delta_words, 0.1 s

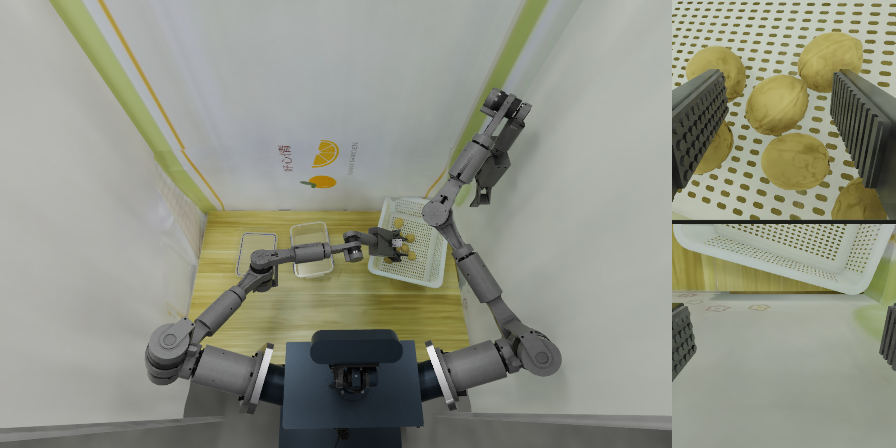R 418 915 580, -1 100 -2, -2 1 100, 81. L 279 1270 558, 68 71 19, 0 26 -96, 51. Camera 1324, 1 89 46, 100 -1 0

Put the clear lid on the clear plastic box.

R right 0 tipaway 0 L left 19 up 41 near 3 tipnear 1 ccw 2 tipleft 2 open 1
